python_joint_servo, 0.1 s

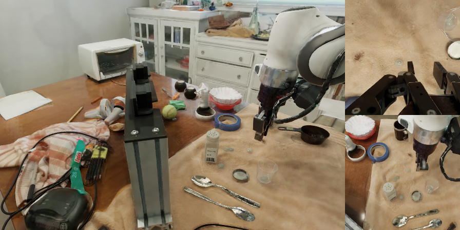R joints 2 -6 -9 -151 -3 146 7, 431 -42 113, 4 0 -100, 19 98 1, 34. Camera 380 542 491, 46 -73 -51, -85 -53 -1
arm.servo_j([0.043, -0.108, -0.149, -2.636, -0.044, 2.553, 0.116])
arm.gripper.move(0.034)

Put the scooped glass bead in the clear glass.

arm.servo_j([0.016, 0.019, -0.180, -2.530, -0.017, 2.538, 0.091])
